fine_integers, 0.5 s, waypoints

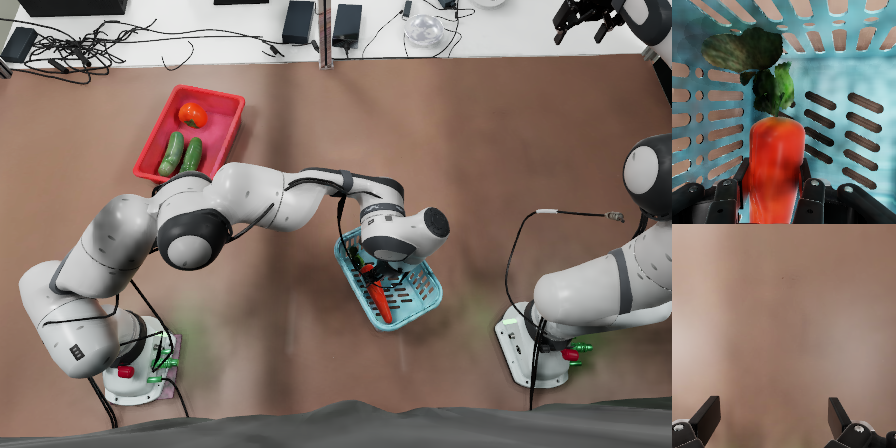R 569 -569 465, -4 -2 -100, 3 -100 2, 88. L 138 -103 57, -6 30 -95, 45 -84 -30, 41. Camera -185 16 1182, 40 -2 -92, -4 -100 1
56920,-56878,46484,31180,423,-598,8840,13797,-10297,5719,-27490,-6611,-157,4089

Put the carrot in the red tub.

56920,-56877,46485,31180,423,-598,8840,14994,-12658,17926,-27459,-6561,-141,90
